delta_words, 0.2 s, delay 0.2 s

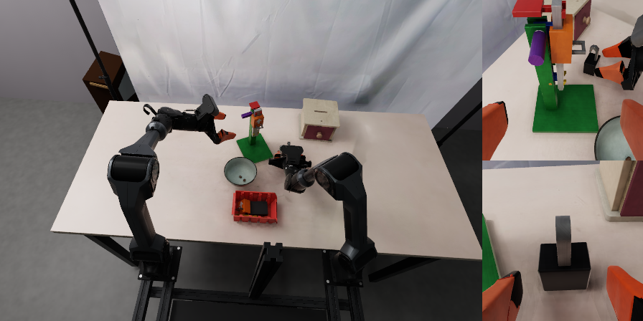R 210 901 616, 6 49 87, 100 0 -7, 69. L -37 728 619, 80 50 33, 38 -1 -93, 90. Camera 943, 2 84 54, 100 -2 0

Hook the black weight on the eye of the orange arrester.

R right 1 down 13 away 17 tipnear 1 ccw 1 open 1 L right 0 close 1
